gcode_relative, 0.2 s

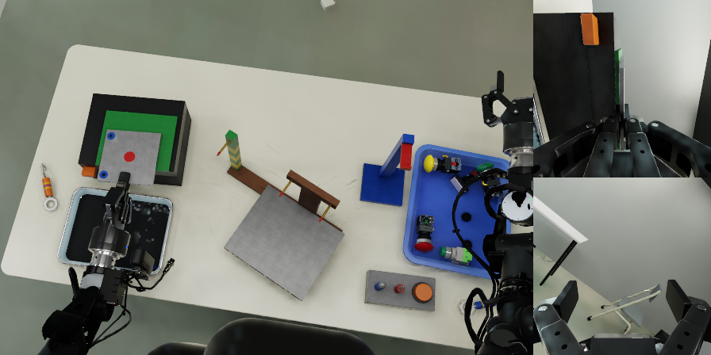R 662 -396 313, 99 5 14, -5 -76 65, 87. L 390 352 115, 100 2 -3, 3 0 100, 6. Camera 105 3 1154, 31 5 -95, 15 -99 0

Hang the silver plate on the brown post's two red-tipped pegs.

T2 G91 G1 X-13.9 Y-6.9 Z31.8 A3.3 B-0.7 C-1.3 S0.0
